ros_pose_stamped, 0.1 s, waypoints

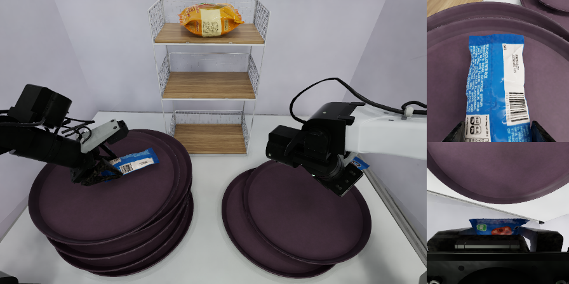R 262 -289 190, 43 -58 -69, 82 56 4, 54. L 269 247 194, 37 -53 -76, -86 -51 -6, 59. Camera -84 5 589, 75 0 -66, 1 -100 1
right_pose: {position: {x: 0.2617, y: -0.2889, z: 0.1902}, orientation: {x: 0.435, y: 0.809, z: -0.169, w: 0.359}}
right_gripper: {position: 0.0544}
left_pose: {position: {x: 0.2694, y: 0.2468, z: 0.1936}, orientation: {x: 0.811, y: -0.473, z: 0.314, w: 0.145}}
left_gripper: {position: 0.0590}

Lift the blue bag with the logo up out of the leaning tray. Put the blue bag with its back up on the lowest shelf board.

right_pose: {position: {x: 0.2532, y: -0.2894, z: 0.2494}, orientation: {x: 0.320, y: 0.864, z: -0.166, w: 0.352}}
right_gripper: {position: 0.0442}
left_pose: {position: {x: 0.2896, y: 0.1938, z: 0.2037}, orientation: {x: 0.855, y: -0.353, z: 0.371, w: 0.081}}
left_gripper: {position: 0.0458}
